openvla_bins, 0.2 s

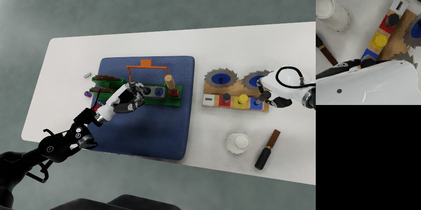R 327 -26 568, -7 36 93, -36 -88 31, 25, tips -37 123 221, -31 164 205, -40 120 159, -60 125 150, -80 130 142. L -39 -24 558, 78 -7 -62, 21 -91 36, 30, tips 36 122 223, 32 168 208, 41 123 159, 61 128 151, 82 135 145. Camera 745, -20 -25 -95

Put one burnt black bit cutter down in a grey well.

118 127 107 128 118 134 0 128 128 128 128 128 128 128 128 128 128 128 128 128 128 128 128 128 128 128 128 128 95 128 128 128 128 128 128 128 128 128 128 128 128 128 128 128
